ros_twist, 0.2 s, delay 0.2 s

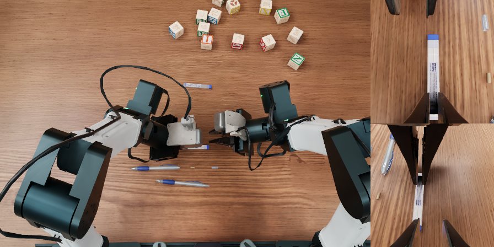R 279 -24 40, 2 85 -53, 100 -1 2, 22. L 265 53 16, -3 -59 -81, -100 1 2, 10. Camera 30 54 898, 32 -1 -95, -1 -100 0

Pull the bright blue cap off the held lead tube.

right_twist: {linear: {x: 0.001, y: -0.001, z: -0.001}, angular: {x: -0.02, y: 0.02, z: -0.01}}
right_gripper: {position: 0.022}
left_twist: {linear: {x: -0.002, y: -0.001, z: 0.002}, angular: {x: -0.01, y: 0.04, z: -0.02}}
left_gripper: {position: 0.007}
